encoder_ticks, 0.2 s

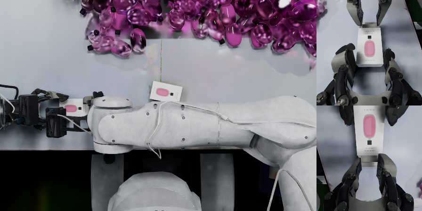R joints -33 -89 -4 -88 -42 1 66, 225 175 33, 0 37 -93, 100 0 0, 31. L joints 21 -29 43 -76 69 -17 60, 225 252 26, 0 -92 -40, -100 0 0, 51. Camera 328 -5 863, -12 1 -99, -1 -100 -1
1671,1038,2006,1045,1569,2061,2802,31,2288,1717,2538,1181,2828,1856,2727,51

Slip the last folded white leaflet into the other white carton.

1670,1037,2005,1046,1569,2062,2802,45,2288,1717,2538,1181,2828,1856,2727,47
